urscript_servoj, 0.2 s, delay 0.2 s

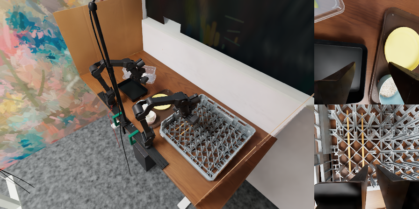R joints -21 79 68 -62 0 -21, 273 -353 179, 28 -10 -95, -2 -99 10, 13. L joints -12 76 57 -48 6 -22, 288 171 149, 35 -18 -92, 11 -97 23, 56. Camera -325 -743 1100, 43 51 -75, 76 -65 0
servoj([-0.3633, 1.3787, 1.1850, -1.0748, 0.0009, -0.3579]) # right
rq_move(216) # right
servoj([-0.2052, 1.3259, 0.9923, -0.8442, 0.1076, -0.3831]) # left
rq_move(89) # left

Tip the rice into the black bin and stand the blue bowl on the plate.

rq_move(217) # right
servoj([-0.3688, 1.2066, 0.7639, -0.6814, 0.2310, -0.0407]) # left
rq_move(90) # left
